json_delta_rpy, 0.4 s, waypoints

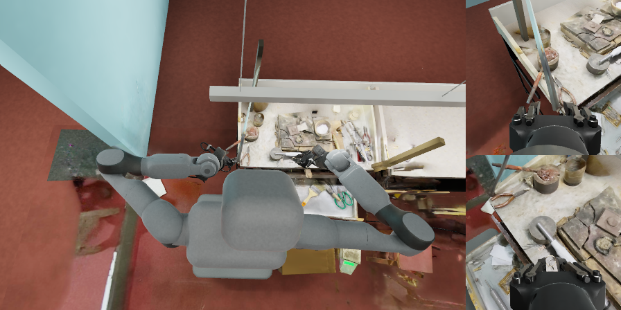R 381 -309 86, 29 38 -88, 80 -60 1, 21. L 369 24 151, 47 -33 -82, -57 -82 0, 48. Camera -19 17 1312, 32 0 -95, 2 -100 1

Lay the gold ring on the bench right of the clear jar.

{"right": {"position": {"x": -16.8, "y": -114.7, "z": -18.8}, "rotation": {"roll": 1.3, "pitch": -0.2, "yaw": -16.9}, "grip": 0.00}, "left": {"position": {"x": 0.3, "y": 0.2, "z": 0.0}, "grip": 0.54}}
